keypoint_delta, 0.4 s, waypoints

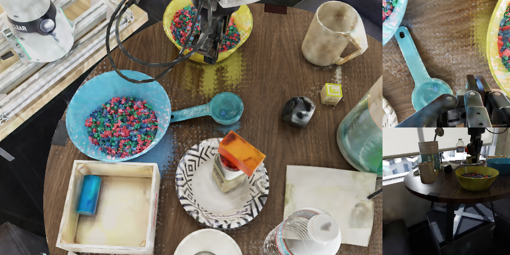R 33 475 379, -3 100 -8, 40 8 91, 7. Camera 567, 0 89 45, 100 0 0

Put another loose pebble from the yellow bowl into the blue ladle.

R524508438514500496505500486
